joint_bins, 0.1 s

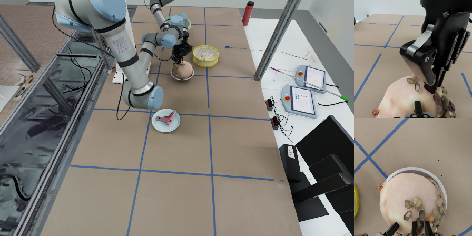R joints 27 -50 108 -99 108 114, 369 -46 159, 4 13 -99, -66 -74 -12, 18. L joints -29 -122 -85 -162 -114 -6, 395 -2 146, 6 -79 -61, -100 -7 0, 0. Camera 422 -1139 995, -3 58 -82, 100 6 0

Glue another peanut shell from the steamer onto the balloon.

128 128 128 128 128 128 55 128 128 128 128 128 128 0
